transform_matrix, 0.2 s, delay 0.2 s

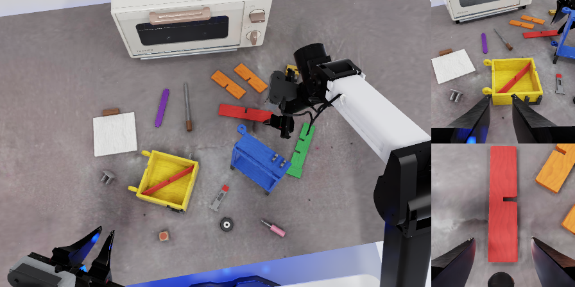R 485 -166 28, 16 48 -86, 95 -30 1, 54. L 221 195 190, 79 -39 -48, -44 -90 0, 21. Camera 153 10 764, 34 -4 -94, -14 -99 0
right matrix: 0.254 0.953 0.164 0.485 0.826 -0.302 0.477 -0.166 0.504 0.014 -0.864 0.028; gripper: 0.054
left matrix: 0.430 -0.441 0.788 0.221 -0.208 -0.898 -0.389 0.195 0.878 0.003 -0.478 0.190; gripper: 0.021

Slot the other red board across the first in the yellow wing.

right matrix: 0.265 0.951 0.162 0.487 0.823 -0.310 0.476 -0.163 0.503 0.007 -0.864 0.015
left matrix: 0.431 -0.442 0.787 0.221 -0.209 -0.897 -0.390 0.195 0.878 0.004 -0.479 0.190
